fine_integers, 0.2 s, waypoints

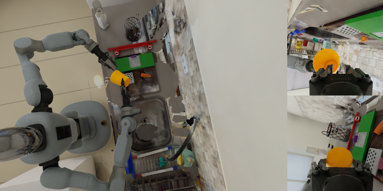R 470 248 175, 9 96 -27, 23 -28 -93, 72. L 417 359 144, 58 -81 -12, 79 59 -17, 32. Camera 537 16 1456, 3 9 -100, 98 -19 1
47005,24827,17512,-18458,-1596,-2458,7233,41670,35868,14444,6665,16262,-8305,3168

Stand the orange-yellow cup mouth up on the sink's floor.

47022,24820,17536,-18451,-1610,-2449,3117,42570,35146,14363,6883,16344,-8385,3004
